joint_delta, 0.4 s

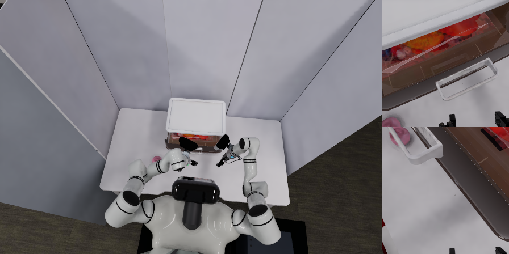R joints 42 118 -71 -71 26 101 -47, 366 -150 167, 5 24 -97, 86 -51 -8, 63. L joints -52 -119 113 112 -25 -113 -47, 315 38 258, 35 -13 -93, -34 -94 1, 63. Camera -93 18 1453, 46 2 -89, 10 -99 2

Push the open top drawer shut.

R489505496480497503501469 L499502498489501509507460
